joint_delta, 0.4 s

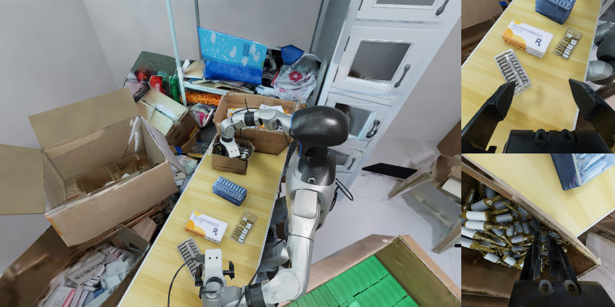R joints -76 -48 83 51 -3 -38 60, 345 -192 86, 7 9 -99, 72 68 11, 9. L joints 1 78 -2 27 -36 -15 -83, 214 285 115, 24 -68 -69, -94 -35 2, 82. Camera 92 515 920, 21 -65 -74, -95 -31 0

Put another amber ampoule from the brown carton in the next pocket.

R471459490445531517552493 L500500500500500500500501
